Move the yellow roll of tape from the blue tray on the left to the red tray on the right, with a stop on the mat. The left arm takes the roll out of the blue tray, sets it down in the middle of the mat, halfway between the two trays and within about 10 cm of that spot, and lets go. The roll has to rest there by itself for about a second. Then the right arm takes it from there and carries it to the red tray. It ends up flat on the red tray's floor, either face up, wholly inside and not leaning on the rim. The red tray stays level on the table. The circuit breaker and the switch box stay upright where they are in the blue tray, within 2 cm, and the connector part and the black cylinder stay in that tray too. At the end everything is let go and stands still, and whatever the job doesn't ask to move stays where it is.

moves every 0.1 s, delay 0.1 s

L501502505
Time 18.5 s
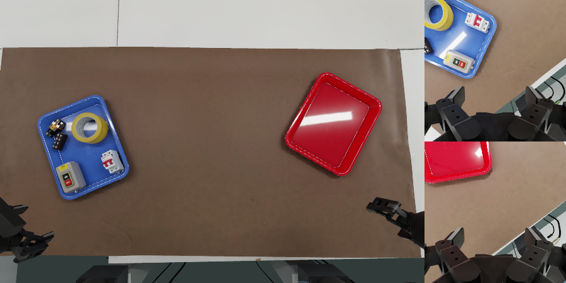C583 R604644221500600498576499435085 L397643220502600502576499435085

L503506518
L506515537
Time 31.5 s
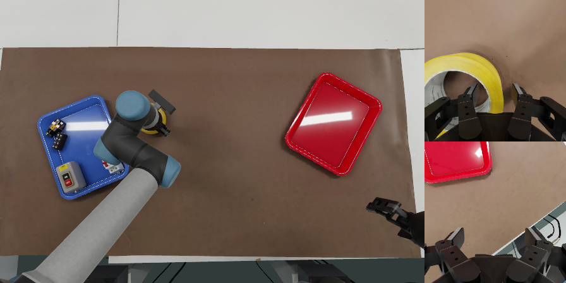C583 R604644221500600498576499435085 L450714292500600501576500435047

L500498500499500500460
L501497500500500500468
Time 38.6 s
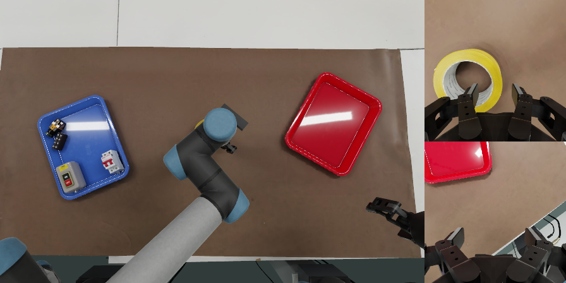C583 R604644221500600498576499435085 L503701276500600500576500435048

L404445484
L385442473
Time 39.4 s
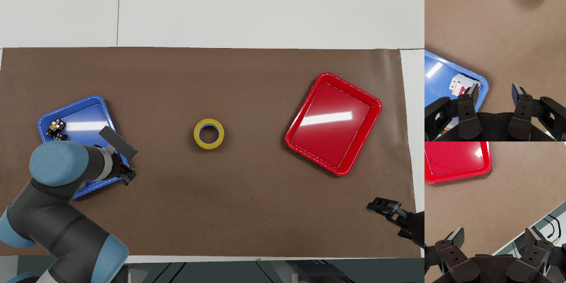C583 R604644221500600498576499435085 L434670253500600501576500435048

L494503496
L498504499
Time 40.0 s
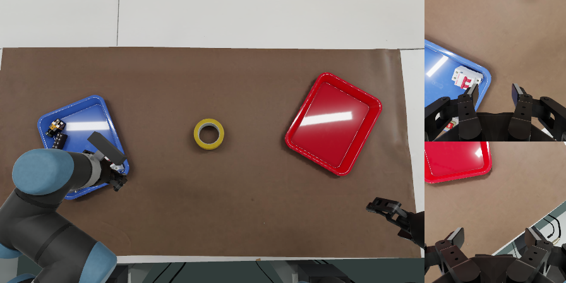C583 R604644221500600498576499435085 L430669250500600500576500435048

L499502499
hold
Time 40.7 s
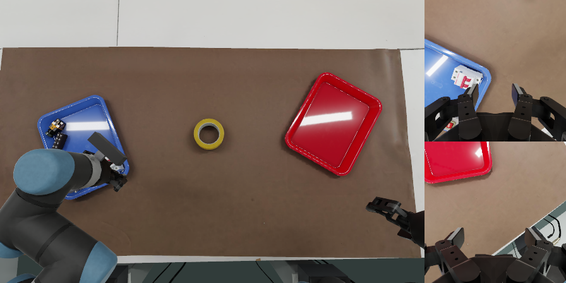C583 R603645221500600498576499435085 L430670250500600500576500435048

R477508551
R465515565
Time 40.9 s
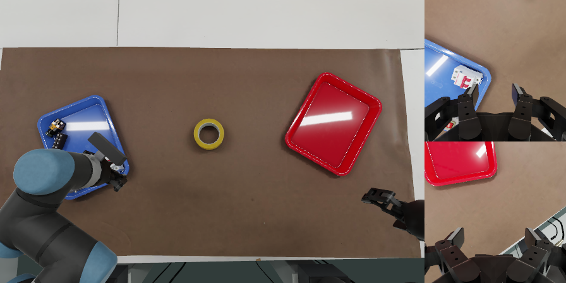C583 R601645228500600498576498435085 L430670250500600500576500435048

R449523574
R432534579501500500500
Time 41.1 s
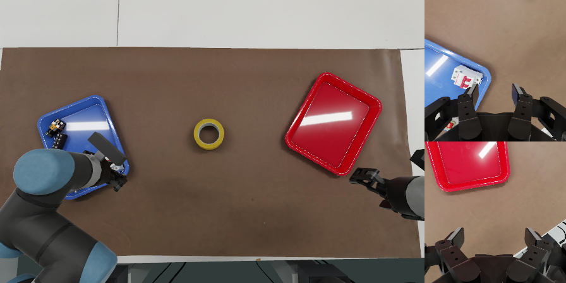C583 R594648240500600497576498435085 L430670250500600500576500435048

R415544577
R400555570
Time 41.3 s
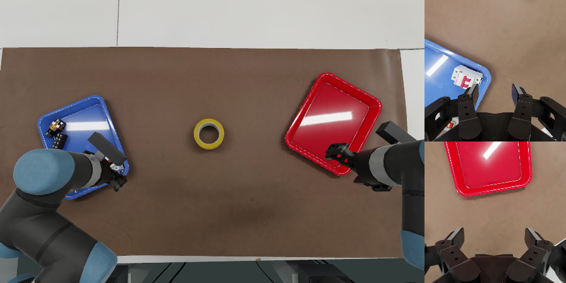C583 R581655255500600498576499435085 L430670250500600500576500435048

R388564558501500500500
R382570544
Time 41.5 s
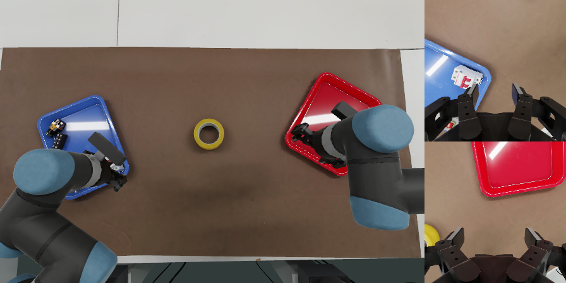C583 R562665268500600498576499435085 L430670250500600500576500435048

R383573528
R392571513
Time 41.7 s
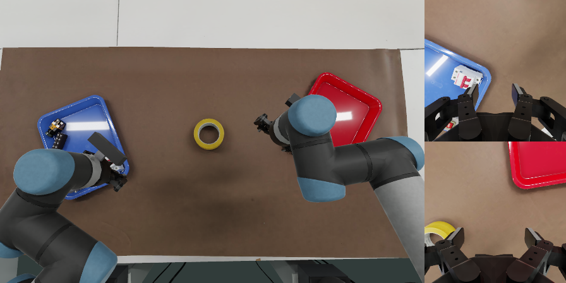C583 R540678275500600499576499435085 L430670250500600500576500435048

R408563502
R429550496
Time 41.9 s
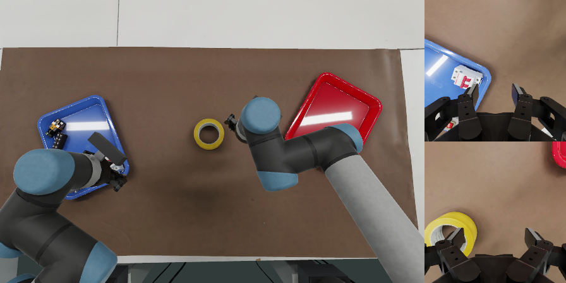C583 R521691278500600499576499435085 L430670250500600500576500435048

R456532496
R480515498
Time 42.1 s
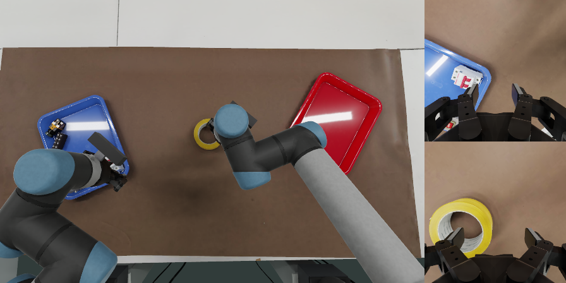C583 R509700277500600499576499435085 L430670250500600500576500435048

R495504500
hold
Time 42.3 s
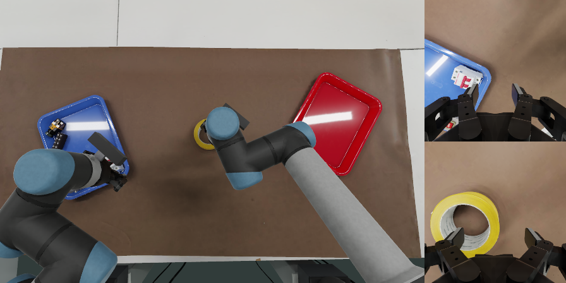C583 R506702276500600499576499435085 L430670250500600500576500435048

hold
hold
R499506501501500500463
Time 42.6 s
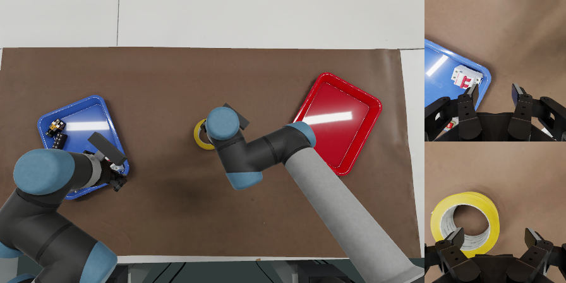C583 R506702276500600499576499435085 L430670250500600500576500435048

R500512501501500500463
R500516500500500500465
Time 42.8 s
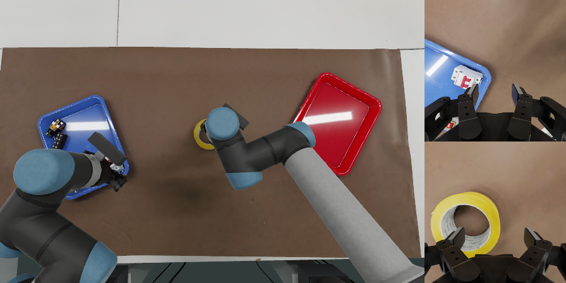C583 R506703277500600500576500435076 L430670250500600500576500435048

R500517499499500500480
R500518499500500500494
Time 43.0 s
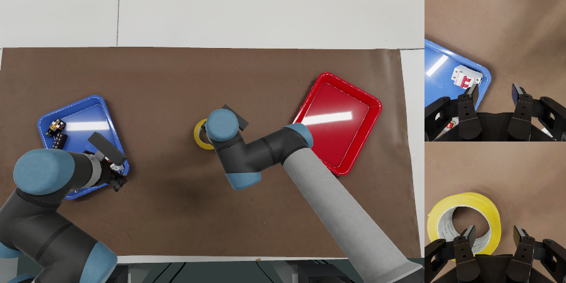C583 R506705277500600500576500435054 L430670250500600500576500435048

R501518500
R501517500
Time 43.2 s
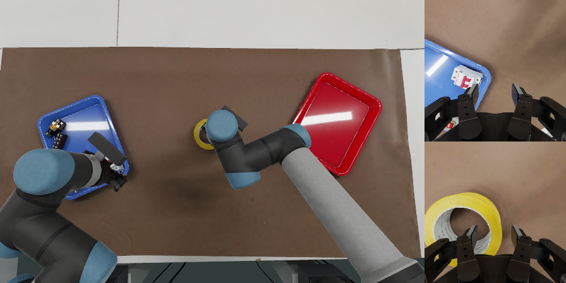C583 R506709277500600500576500435048 L430670250500600500576500435048

R501517499
R501517499
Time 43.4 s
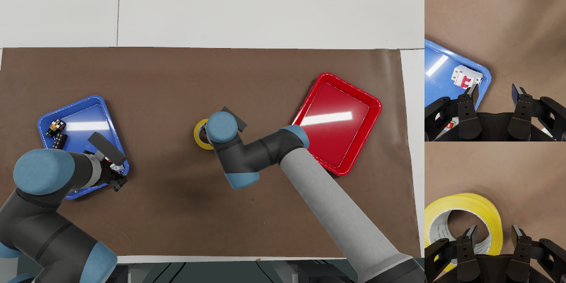C583 R506711277500600500576500435048 L430670250500600500576500435048

R501512499
R501506499
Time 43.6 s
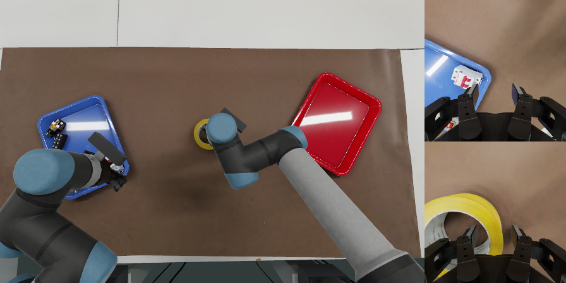C583 R506714277500600500576500435048 L430670250500600500576500435048

R501503499
R501501499
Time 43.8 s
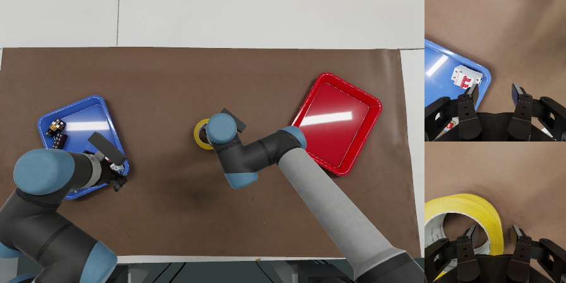C583 R506715277500600500576500435048 L430670250500600500576500435048

R501500499
R501498499499500500460
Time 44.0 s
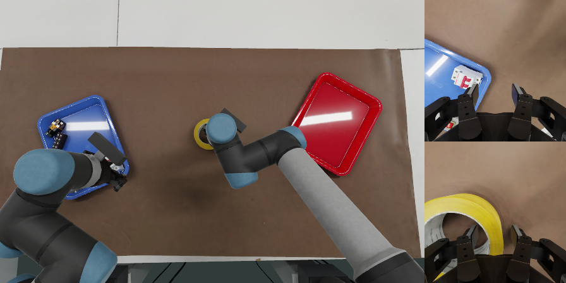C583 R506715277500600500576500435048 L430670250500600500576500435048

R501496500500500500460
R501495500500500500460
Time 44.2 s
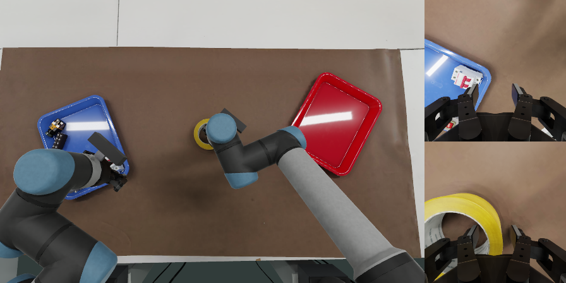C583 R506715277500600500576500435039 L430670250500600500576500435048

R501494500500500500469
R501493500500500500481
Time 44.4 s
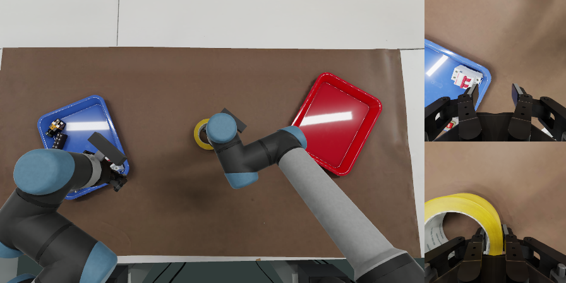C583 R506714276500600500576500435019 L430670250500600500576500435048

R500491501500500500481
R500486502501500500481
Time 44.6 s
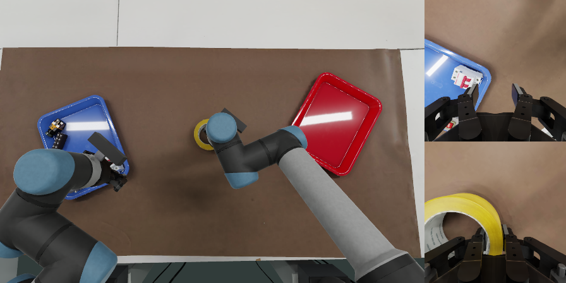C583 R506714276500600499576499435019 L430670250500600500576500435048

R500483501
R500481501
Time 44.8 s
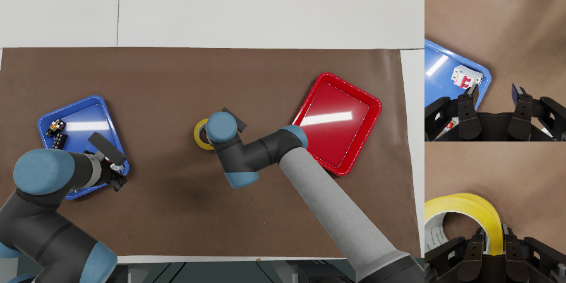C583 R506712276500600499576499435019 L430670250500600500576500435048

R500481501
R500481502
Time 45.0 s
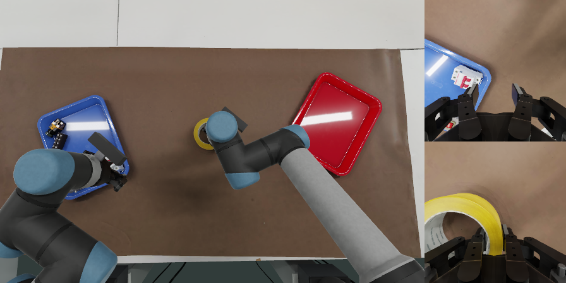C583 R506709276500600499576499435019 L430670250500600500576500435048

R500480501
R500486501
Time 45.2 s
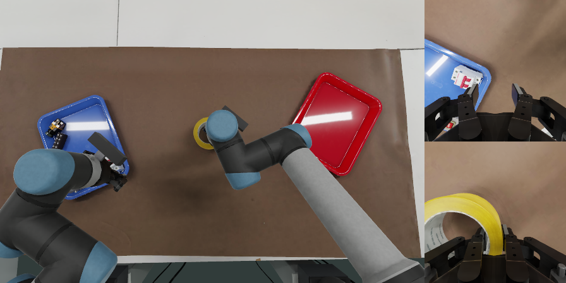C583 R506707276500600499576499435019 L430670250500600500576500435048

R500491501
R500496502
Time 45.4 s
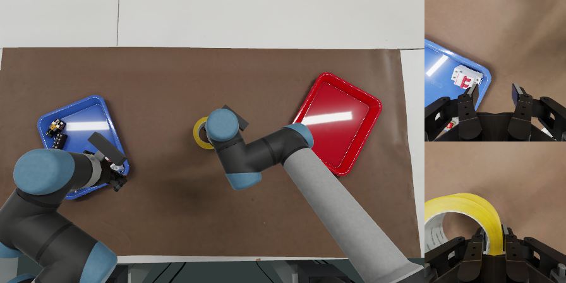C583 R506705276500600499576499435019 L430670250500600500576500435048

R500496502
R500497501
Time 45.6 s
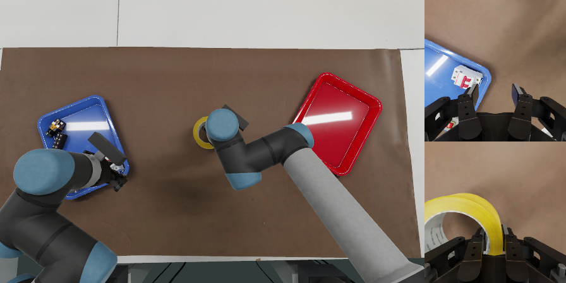C583 R506704276500600500576500435019 L430670250500600500576500435048

R500498500
hold
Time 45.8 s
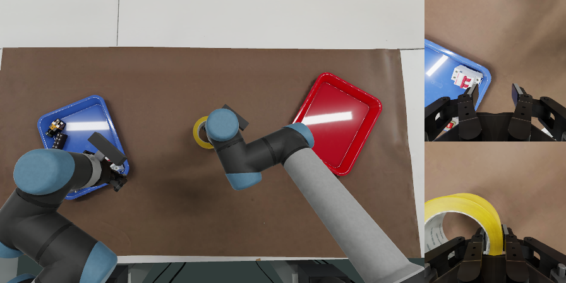C583 R506704277500600500576500435019 L430670250500600500576500435048

hold
hold
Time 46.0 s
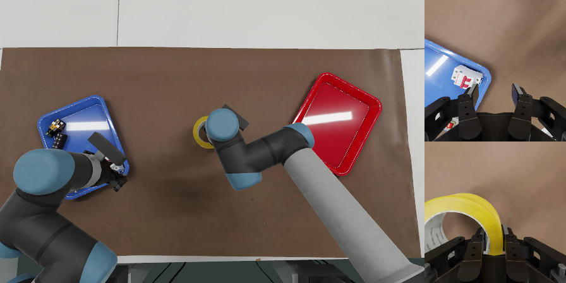C583 R506704277500600500576500435019 L430670250500600500576500435048

R509500505
R534499517
R571498531
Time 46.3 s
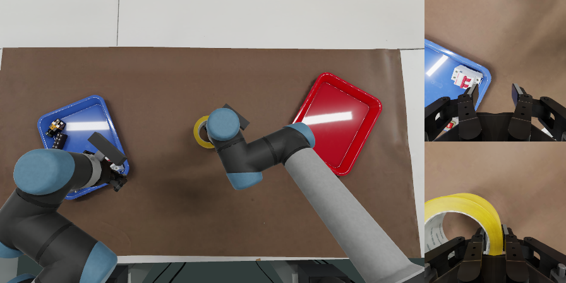C583 R508704278500600500576500435019 L430670250500600500576500435048

R606498540
R633498540
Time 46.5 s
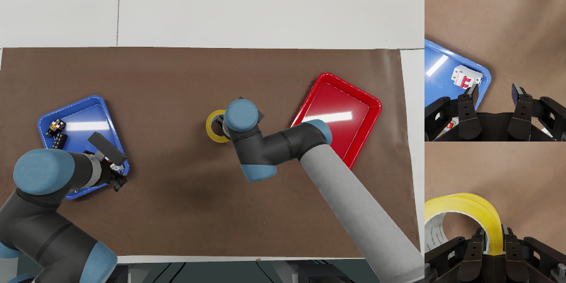C583 R522703284500600500576500435019 L430670250500600500576500435048

R650497532
R599498516
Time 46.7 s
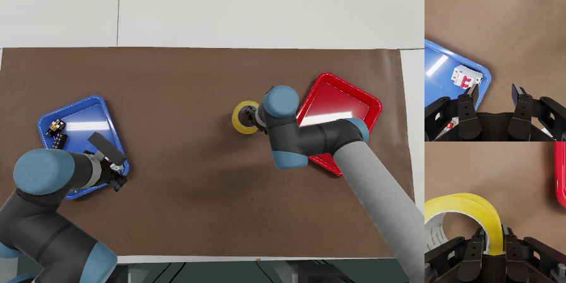C583 R548703291500600500576500435019 L430670250500600500576500435048

R601499507
R613500499
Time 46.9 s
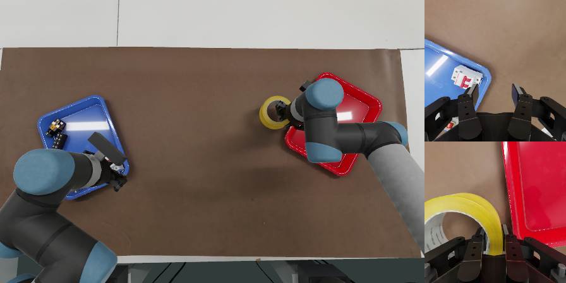C583 R568702294500600500576500435019 L430670250500600500576500435048

R646499491
R623499483
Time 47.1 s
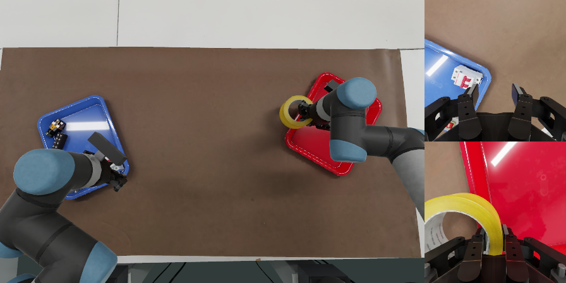C583 R591702294500600500576500435019 L430670250500600500576500435048

R593499480
R557500485
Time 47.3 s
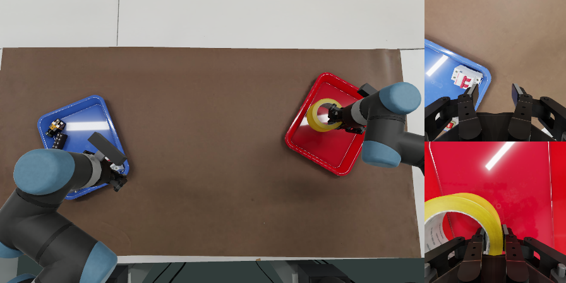C583 R613701290500600500576500435019 L430670250500600500576500435048

R525501492
R505502498
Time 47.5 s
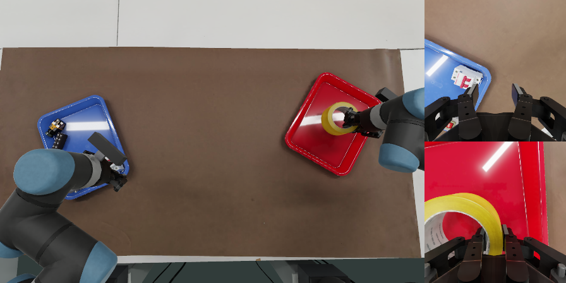C583 R622701288500600500576500435019 L430670250500600500576500435048

R500501499
hold
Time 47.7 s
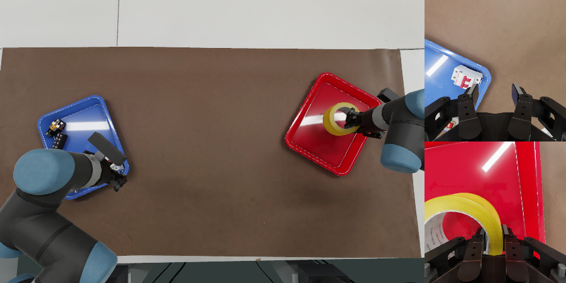C583 R623701287500600500576500435019 L430670250500600500576500435048

hold
R499502499
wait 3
R500507500
R500512500
R500517500
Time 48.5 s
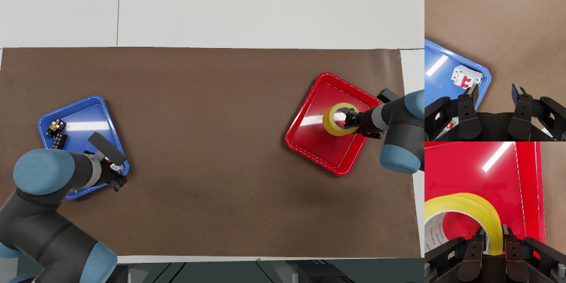C583 R623702287500600500576500435019 L430670250500600500576500435048

R500517500
R500518500
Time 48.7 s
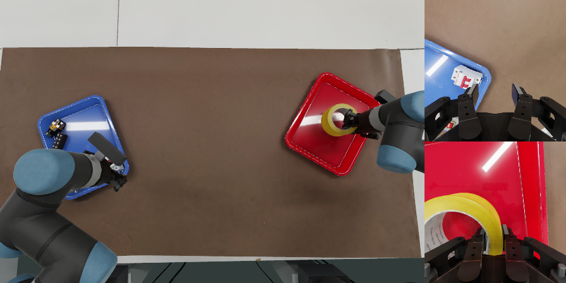C583 R623705287500600500576500435019 L430670250500600500576500435048

R500517500
R500517499
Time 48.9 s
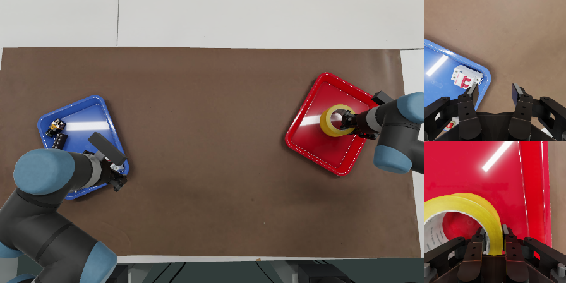C583 R623708287500600500576500435019 L430670250500600500576500435048

R499512499
R499508499
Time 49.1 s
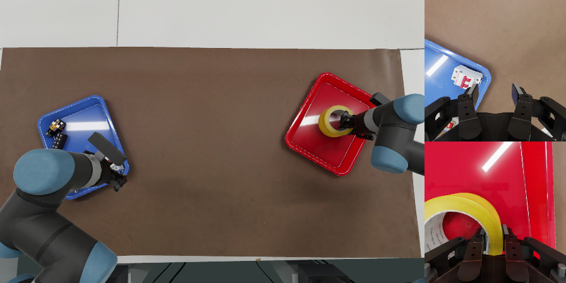C583 R623711287500600500576500435019 L430670250500600500576500435048

R500505500
R500505500
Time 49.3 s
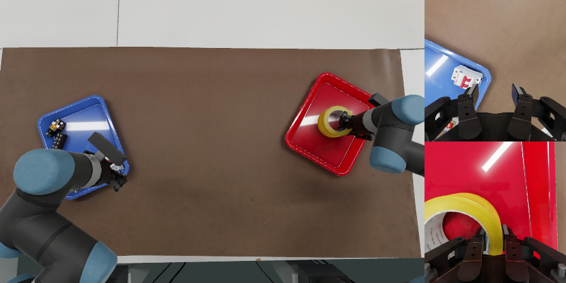C583 R623711287500600500576500435019 L430670250500600500576500435048

R500504500
R500503500
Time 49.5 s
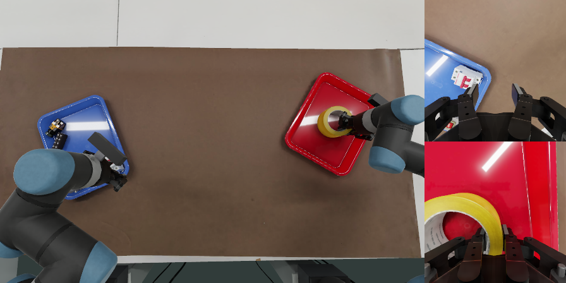C583 R623712287500600500576500435019 L430670250500600500576500435048

R500502499
R500502499499500500529
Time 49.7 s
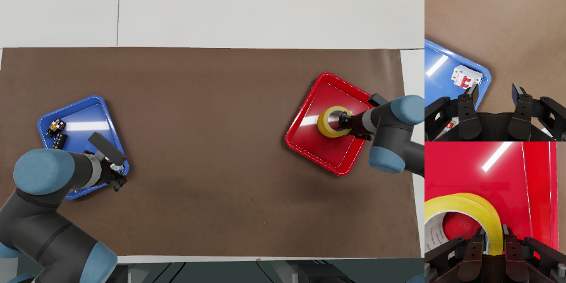C583 R623712287500600500576500435019 L430670250500600500576500435048

R500501500500500500529
R500501500500500500529
